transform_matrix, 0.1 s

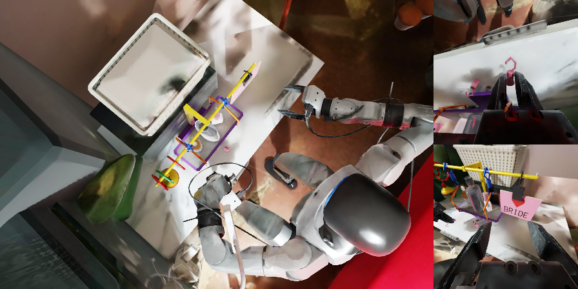R 258 -184 193, 87 35 -35, 37 -93 0, 60. L 270 108 43, 11 -9 -99, 23 97 -6, 11. Camera 246 141 1170, 8 -11 -99, -78 -63 0
right matrix: 0.327 0.372 0.869 0.258 0.127 -0.928 0.350 -0.184 0.936 -0.004 -0.351 0.193; gripper: 0.060
left matrix: -0.966 0.231 0.114 0.270 0.222 0.971 -0.090 0.108 -0.131 -0.061 -0.989 0.043; gripper: 0.011

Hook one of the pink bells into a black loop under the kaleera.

right matrix: 0.328 0.372 0.869 0.259 0.127 -0.928 0.349 -0.184 0.936 -0.004 -0.351 0.192; gripper: 0.061
left matrix: -0.985 0.087 0.149 0.270 0.056 0.978 -0.200 0.108 -0.163 -0.189 -0.968 0.049; gripper: 0.000
